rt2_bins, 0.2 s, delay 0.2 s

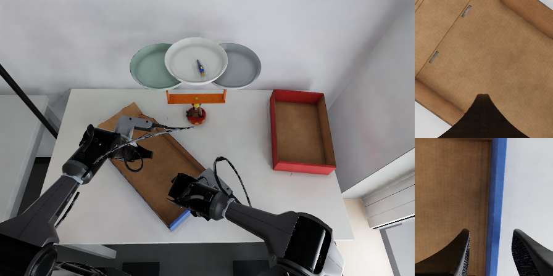R 207 18 84, 16 -3 -99, -70 -70 -9, 40. L 333 198 133, 32 -6 -95, -17 -99 0, 0. Camera -3 1 850, 48 -3 -87, 1 -100 3

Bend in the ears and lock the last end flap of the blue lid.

0 129 127 120 124 130 128 159 128 128 128 128 128 128 255
